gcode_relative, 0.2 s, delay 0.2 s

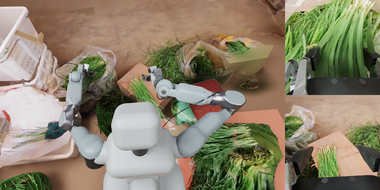R 549 -93 600, 80 21 -55, 25 -97 -1, 89. L 798 408 362, 73 -12 -67, -26 -96 -11, 69. Camera -141 -15 1505, 49 -2 -87, -8 -100 -2

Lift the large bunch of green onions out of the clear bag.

T1 G91 G1 X0.0 Y0.0 Z0.0 A0.0 B0.0 C0.0 S90.5
T2 G91 G1 X5.9 Y1.3 Z-12.2 A-0.2 B-0.3 C2.7 S67.7
